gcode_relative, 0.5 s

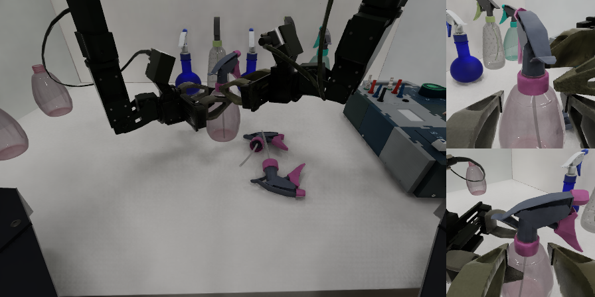R 339 -21 131, 63 75 -21, 76 -64 -1, 41. L 350 3 101, 55 -83 -5, -83 -55 2, 60. Camera -116 -8 310, 80 1 -60, 1 -100 -1

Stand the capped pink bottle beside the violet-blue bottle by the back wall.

T1 G91 G1 X-25.4 Y-17.0 Z-2.5 A-12.5 B-1.2 C5.7 S41.8
T2 G91 G1 X44.9 Y44.3 Z10.7 A0.1 B0.2 C8.2 S19.8
